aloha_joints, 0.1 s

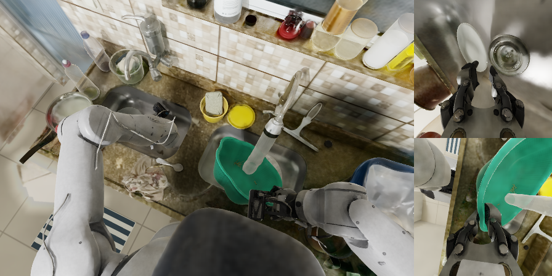R joints 29 -30 -12 -125 5 -41 55, 287 -82 190, -9 52 -85, 96 28 7, 6. L joints -10 -58 62 -80 -13 48 -44, 417 482 -80, 12 70 -71, -12 -70 -71, 21. Camera 175 41 872, 32 14 -94, 41 -91 0
[-0.183, -1.009, 1.076, -1.403, -0.223, 0.844, -0.774, 0.18, 0.505, -0.528, -0.216, -2.176, 0.087, -0.719, 0.968, 0.05]

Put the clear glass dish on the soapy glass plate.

[-0.161, -1.010, 1.072, -1.379, -0.225, 0.834, -0.763, 0.17, 0.505, -0.528, -0.215, -2.176, 0.087, -0.719, 0.968, 0.00]
